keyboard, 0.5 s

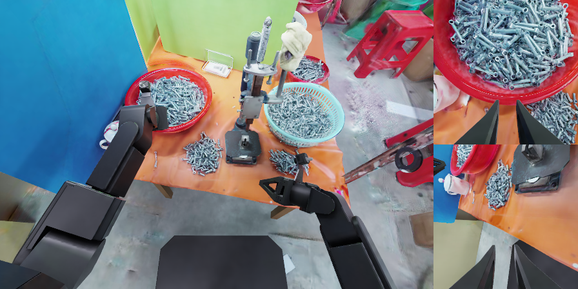R 142 544 180, -67 58 47, 71 69 15, 22. L -193 515 386, -1 83 56, 100 -5 8, 20. Base. Camera 674, 0 87 50, 100 0 0

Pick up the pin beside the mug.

L> a28 f28 s53 i7 q4 j2
